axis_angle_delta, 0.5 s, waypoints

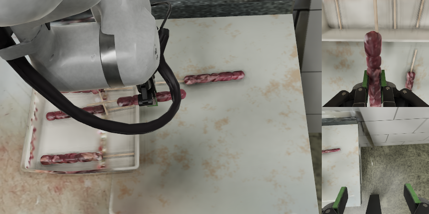R 350 -315 550, 48 1 -88, 0 -100 -1, 91. L 427 142 124, -1 -3 -100, 99 12 -1, 20. Camera -8 5 856, 48 14 -86, 6 -99 -12

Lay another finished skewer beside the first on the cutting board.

left position: 4.3 -10.7 -2.7; rotation: 0.81 -0.30 -0.50 1.7; gripper: 0.0
